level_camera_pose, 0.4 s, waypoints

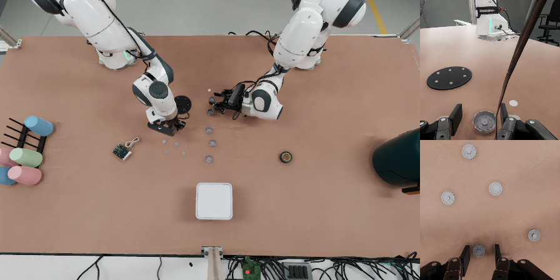R -193 1047 443, -1 100 1, -93 -1 36, 38. L 7 1026 595, -84 34 42, 44 1 90, 56. Camera 1061, -1 94 33, 100 1 0
R452762361499600501407499536038 L502757399416534542544501590056

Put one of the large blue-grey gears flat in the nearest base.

R453763360500600500407499536038 L501762400419535547550500587057
